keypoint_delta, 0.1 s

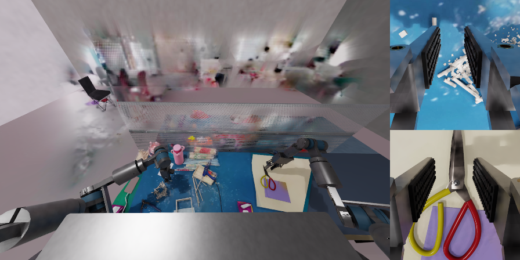R 584 785 447, 2 99 15, 99 0 -13, 35. L -187 811 359, -1 100 0, 4 0 -100, 22. Base. Camera 866, 0 66 75, 100 0 0

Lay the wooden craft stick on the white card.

R500500500496500500505500499 L490498517500501498504500507 B500500500
